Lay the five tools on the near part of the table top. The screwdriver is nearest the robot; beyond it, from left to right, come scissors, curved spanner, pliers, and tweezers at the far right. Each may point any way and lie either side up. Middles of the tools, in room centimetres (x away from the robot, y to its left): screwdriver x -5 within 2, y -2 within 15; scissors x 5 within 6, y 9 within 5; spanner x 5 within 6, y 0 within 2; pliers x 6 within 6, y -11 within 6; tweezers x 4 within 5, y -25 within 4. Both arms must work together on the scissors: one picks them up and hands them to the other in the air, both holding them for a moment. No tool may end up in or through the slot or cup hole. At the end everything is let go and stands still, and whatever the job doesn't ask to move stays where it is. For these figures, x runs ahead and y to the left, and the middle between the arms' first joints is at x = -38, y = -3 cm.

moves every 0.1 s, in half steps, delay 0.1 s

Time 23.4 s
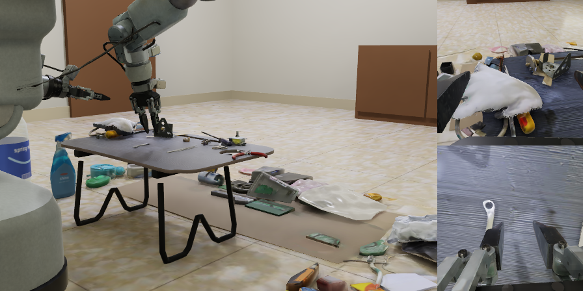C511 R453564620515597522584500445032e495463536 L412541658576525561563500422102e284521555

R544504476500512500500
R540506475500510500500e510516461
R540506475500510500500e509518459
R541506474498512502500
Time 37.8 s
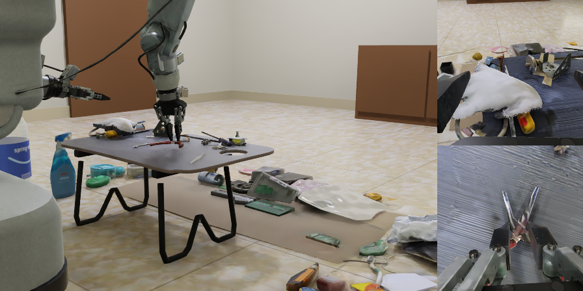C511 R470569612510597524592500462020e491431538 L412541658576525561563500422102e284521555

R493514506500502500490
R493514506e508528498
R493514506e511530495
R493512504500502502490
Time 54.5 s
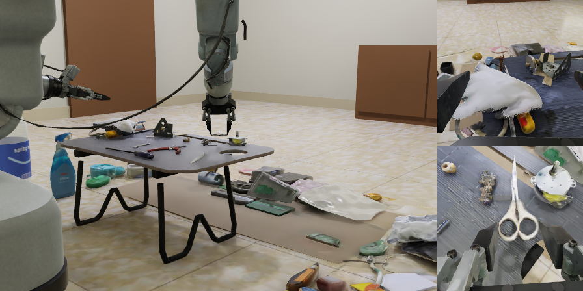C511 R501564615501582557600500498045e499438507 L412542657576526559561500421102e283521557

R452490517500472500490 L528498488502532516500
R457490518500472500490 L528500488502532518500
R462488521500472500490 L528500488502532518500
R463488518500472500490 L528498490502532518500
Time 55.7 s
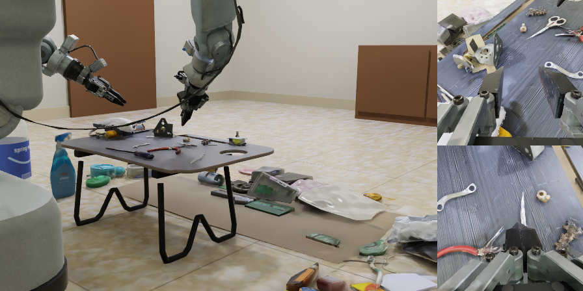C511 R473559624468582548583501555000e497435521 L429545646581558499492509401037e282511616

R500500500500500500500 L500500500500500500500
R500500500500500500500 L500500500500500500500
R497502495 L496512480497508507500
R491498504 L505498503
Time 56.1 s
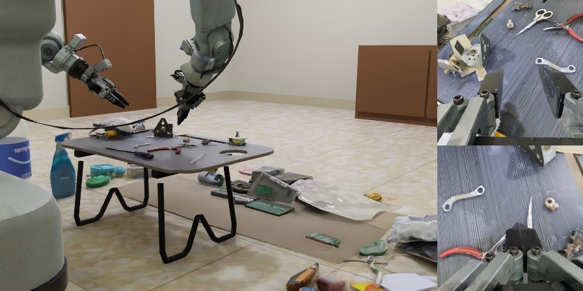C511 R471558625465582545580501560000e497435524 L431546644578562492483508402037e285507625

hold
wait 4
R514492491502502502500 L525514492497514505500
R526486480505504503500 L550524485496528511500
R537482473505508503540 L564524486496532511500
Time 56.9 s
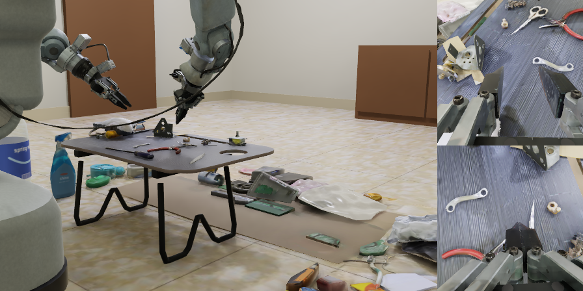C511 R471557624464581546579500561000e497435523 L434548642575565485475506403037e290507630

R533480472505506503540 L566524485496532511500
R533478474505506503540 L564526484496532511488e604494561
R535480474505506503539 L566524485496530511488e609490556
R533480474507506503526e506508443 L564526486497532513491
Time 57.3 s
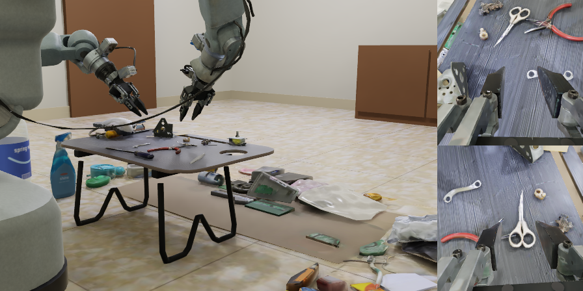C511 R479553619465579550582500557045e498434514 L446554638563570467453501412031e311508642

R533480474507506503515e506512443 L564526484495532513500
R517486486505504503500 L565528488496530511500
R502494498 L563528488496530511500
R495496503 L557526487497530513500
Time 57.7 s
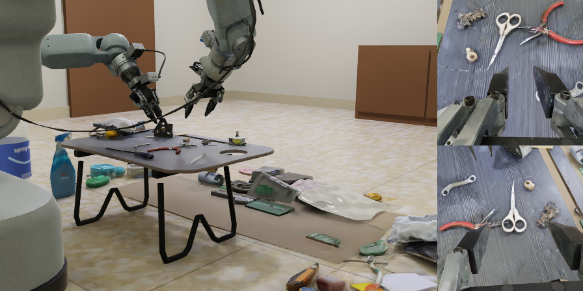C511 R485551615466577554584499555065e499435506 L458559634548574452434494425025e334506648

R496498501 L549520491496524511500e607462513
R496498501 L540518495498518509500e586462510
R496498501 L521514502501510506500
L518510498499508504500
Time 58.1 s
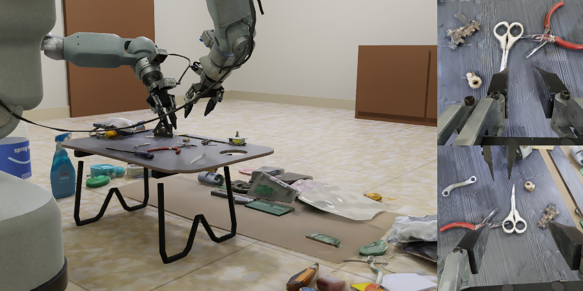C511 R484551615465577554584499555065e499435506 L467563632535575444424488437025e354501650

L517508494499510504500
L521506493499510504500e548470502
L519504494498508502500e542468505
L515508501501508504500
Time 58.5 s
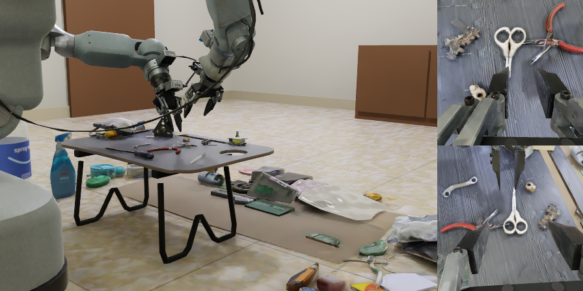C511 R484551615465577554584499555065e499435506 L470564630529575441420485442025e363497650

L514508497498508502500
L515506495498506502500
L512506497500506502500e533474499
L507502496e521476503
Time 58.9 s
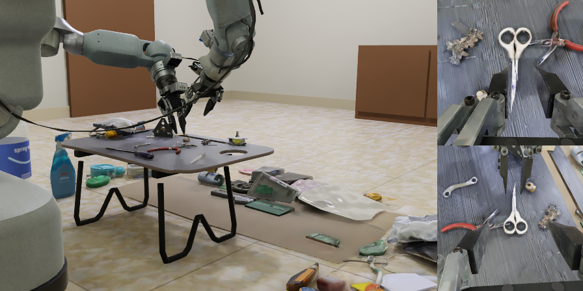C511 R484551615465577554584499555065e499435506 L473566630525575439417483446025e369494649

hold
hold
L502498498
L503498497
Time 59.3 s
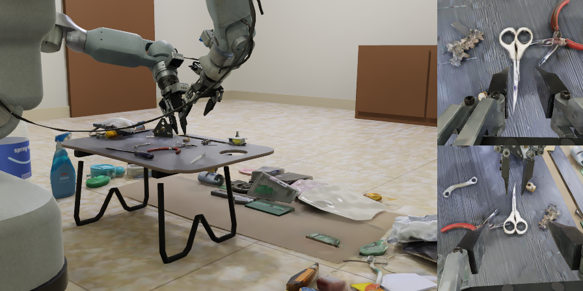C511 R484551615465577554584499555065e499435506 L473566630524576439417483447025e371492649

L502498498
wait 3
L505522493497500503500
L507544486495502505500
L503542487497502505500
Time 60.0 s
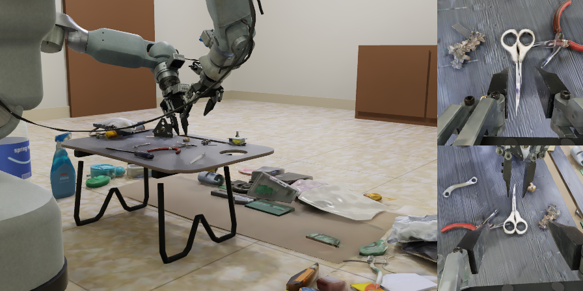C511 R484551615465577554584499555065e499435506 L474568629523575438416483448025e373492648

L498530498
L497516505
L498510500e503484505
L500506498500500500475e504480507
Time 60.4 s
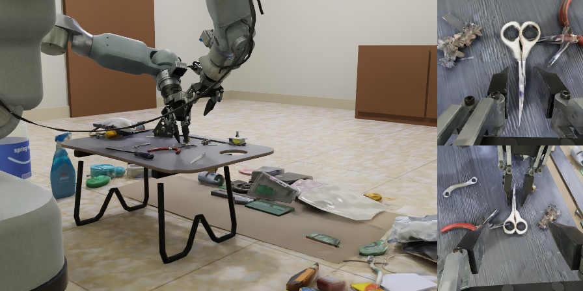C511 R484551615465577554584499555065e499435506 L475573628522574437417481448025e376493646

L493506508502500502475
L495504507500500502485
L497504505500500500494
L498504502500500500494
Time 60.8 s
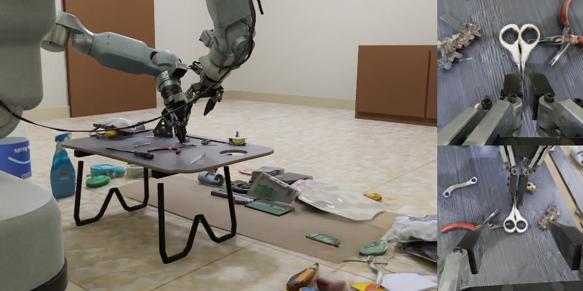C511 R484551615465577554584499555065e499435506 L474573628522575437416481449007e377491647

L498502500500500500494e501486506
L498468500507500496494e472470529
L495436507515500493494
L503414497518500482494
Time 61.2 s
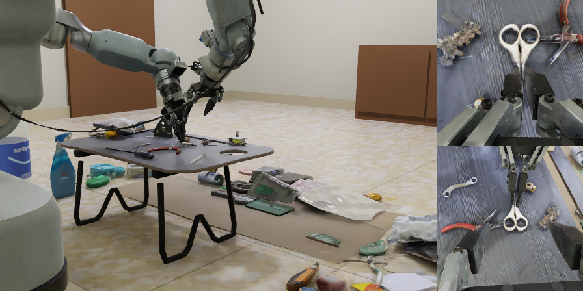C511 R484551615465577554584499555065e499435506 L474571629523577440417483447007e374488650

L505418487523502474494
L500450480515504482494
L500478480503504493494
L501496487
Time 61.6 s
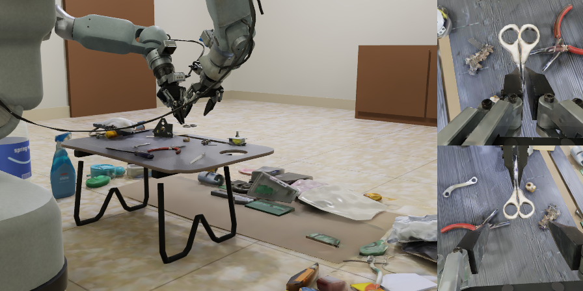C511 R484551615465577554584499555065e499435506 L474559629532581450416500446007e362483657

L499498496
L499498496
L499500496
hold
hold
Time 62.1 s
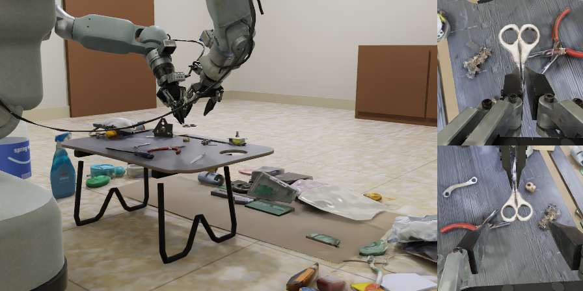C511 R484551615465577554584499555065e499435506 L474559628532580450416500446007e362483657

hold
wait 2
R492514510
R488526519
R484530520
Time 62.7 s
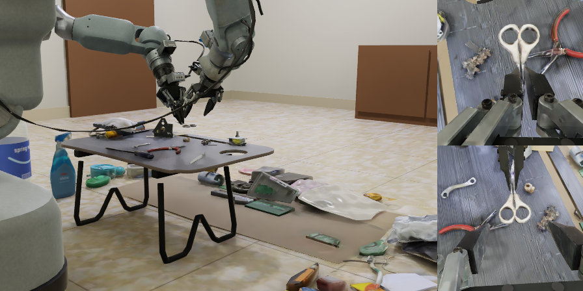C511 R483552616465576554584499555065e499436506 L474559628532580450416500446007e362483657

R492520512
R494516510
R494516511
R492518510
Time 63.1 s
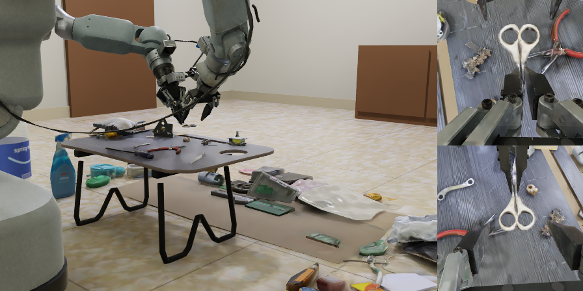C511 R481555619465577554584499555065e499438510 L474559628532580450416500446007e362483657

R494516510
R494514510
R494514510
R494514510
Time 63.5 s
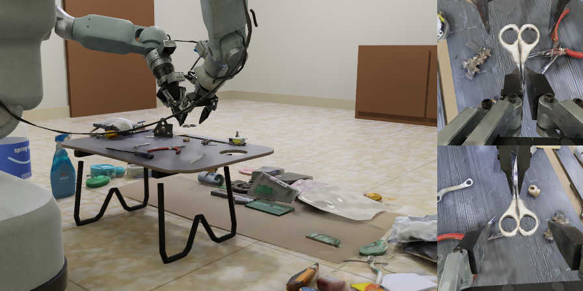C511 R480558621465577554584499555065e499439513 L474559628532580450416500446007e362483657

R497510507
R499506504498500500460
R500504502500500500460
R500504500500500500460e502508498
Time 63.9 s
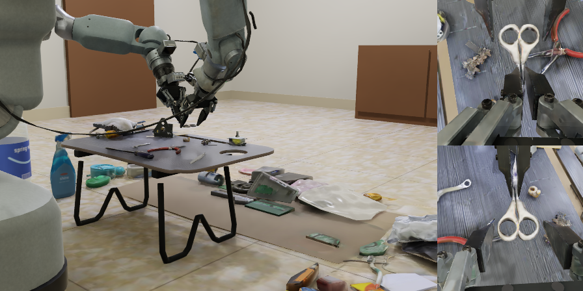C511 R480559622465577554584499555050e499440514 L474559628532580450416500446007e362483657

R500504500500500500460
R500504500500500500460
R500502500500500500460
hold
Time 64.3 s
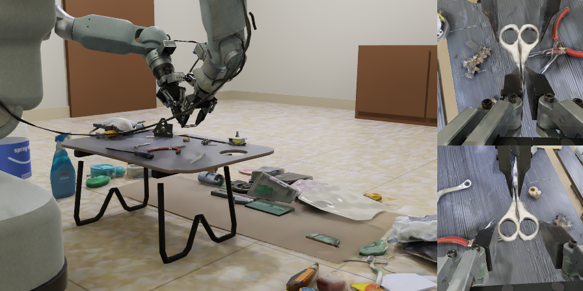C511 R479559622465576554584499555045e499441514 L474559628532580450416500446007e361483657

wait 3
L502498498500502500520
L502498498500502500520
L502498498500500500516
L500502500500500500505
L489478517
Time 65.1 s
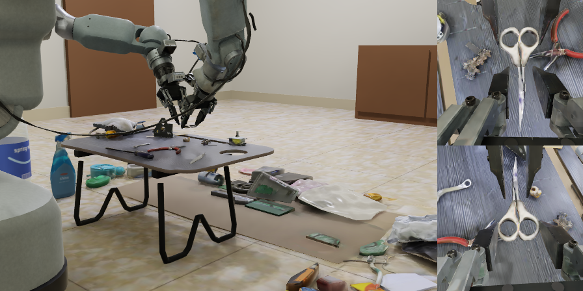C511 R479559622465576554584499555045e499441514 L474558628532580450416500446024e361482657

L479454533
L480446539
R475502506500514500490 L470458539500494498500
R447506510500526500490 L455468539498490498500
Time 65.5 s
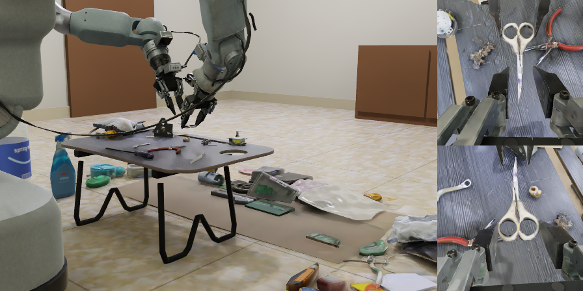C511 R480560622467577555585499553045e499441514 L471551633533580449416500446025e357479659

R425504504499520504490 L453476539500490500500
R424502507499520504490 L452484533500490498500
R430506509500526502490 L447490530497488497500
R426506506500522502490e504530501 L446496534498486498500
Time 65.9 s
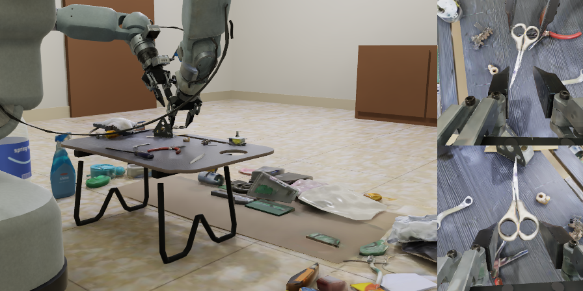C511 R470561625479577561594498535045e500442513 L461546641537579451420501440025e345477662

R423506505498522502490e504536507 L445496531498488498500e431490503
R422504509501526504490 L443492531498488498500
R424506507501522504490 L444498535500486500500
R421508505499520504490 L446498532498486498500
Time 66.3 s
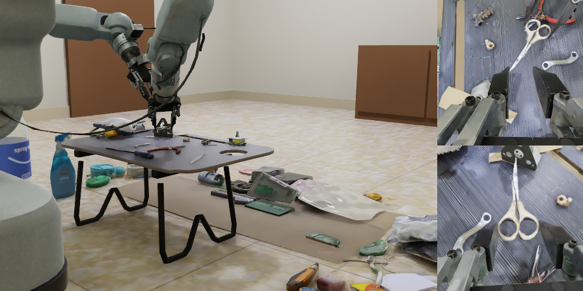C511 R459562627491577564599498516045e500449516 L450545649543578454427500432025e331475662

R424506511500524502490 L441494529497488497500
R426504510500522502490 L446496532498488498500
R422506507498522502490 L448496532498486498500
R424506509500526502490e479568562 L444494533498486498500
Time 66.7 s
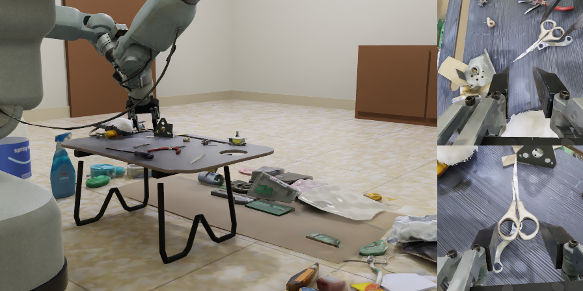C511 R447563628503577564600498498045e498457526 L439544655548576457433500425025e318474661

R424506509501522504490e478570556 L444496535500486498500
R426510506499522504490 L446496534500486498500
R433508511500524502490 L447496530498488498500
R435508510500520502490 L450496532498488498500e453498482
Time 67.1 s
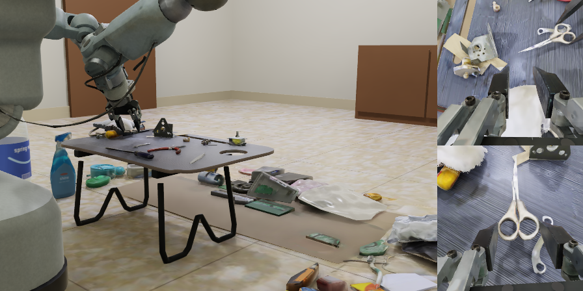C511 R435564630514577563598499479045e494468538 L428543662553575461441500419025e307472658

R460508505500512502490 L469498519500492498500e470504486
R476518503500508502490e483540514 L487500505
R488526503500506500490e485542505
R484528502498504502490
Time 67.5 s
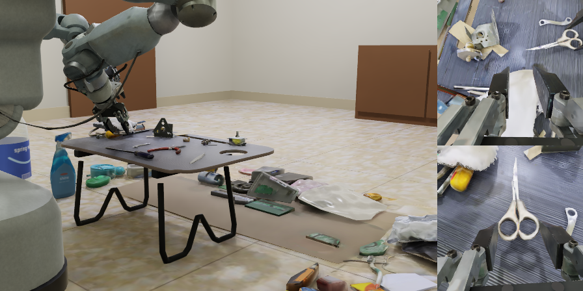C511 R428567631520576562596499471045e488476546 L423542665556574463445500416025e301471655

R488522503
R492518502500504500490
R492516502
R490516500500502500490
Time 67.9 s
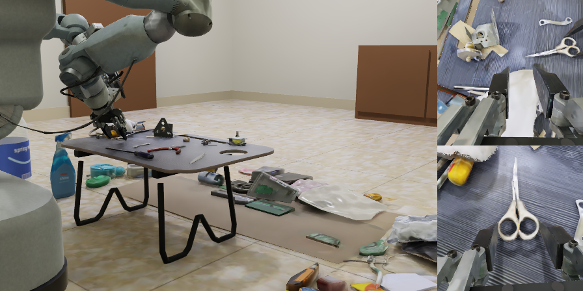C511 R426571632521577561595500468045e486481547 L423543666556574463445500416025e301471655

R492516500e491528498
R492516500500502500490e490530494
R493510497498502502517
R498504500500502500517
